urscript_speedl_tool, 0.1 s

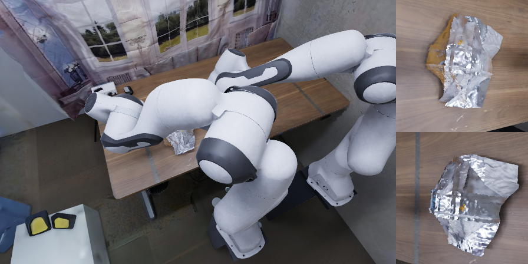R 25 751 594, -42 89 -20, 81 46 36, 78. L -206 747 466, 44 88 19, 80 -48 36, 77. Camera 1017, 0 85 52, 100 0 0

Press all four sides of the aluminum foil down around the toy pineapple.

speedl(in_tool([-0.010, -0.004, -0.017, -0.08, 0.02, -0.02]), a=5) # right
rq_move(1) # right
speedl(in_tool([-0.017, -0.018, -0.018, 0.11, -0.01, 0.00]), a=5) # left
rq_move(0) # left
